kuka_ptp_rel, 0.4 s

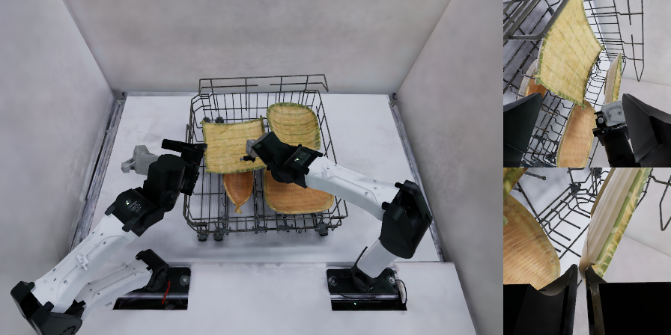R joints 50 92 75 -39 43 -45, 336 -112 195, 78 -13 -61, 60 -9 79, 8. L joints -38 46 49 -33 -30 -90, 258 170 258, 90 -7 -43, 39 -31 87, 91. Camera -194 28 952, 53 -1 -85, 0 -100 1

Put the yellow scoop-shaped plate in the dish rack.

R: PTP_REL {A1 0.21, A2 0.32, A3 -1.20, A4 0.96, A5 -0.10, A6 0.29}
R: GRIP(33.5)
L: GRIP(91.6)
